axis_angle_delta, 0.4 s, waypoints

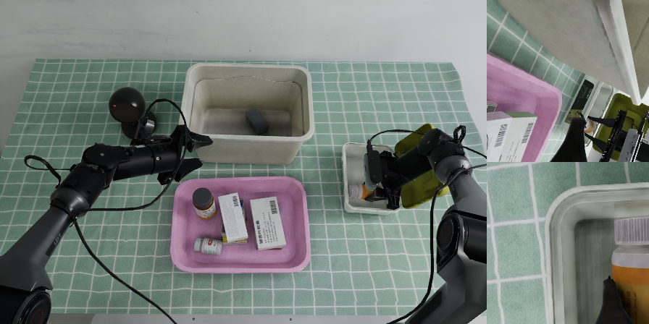R 348 -315 53, -2 34 -94, 100 -8 -6, 36. L 373 92 205, 44 -71 -55, 39 -40 83, 58. Camera 5 -3 862, 46 0 -89, 0 -100 0

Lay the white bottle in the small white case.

right position: -0.1 -0.3 -1.5; rotation: 0.17 0.89 0.43 1.3; gripper: 2.9
left rotation: -0.06 0.11 0.99 0.1; gripper: 5.8
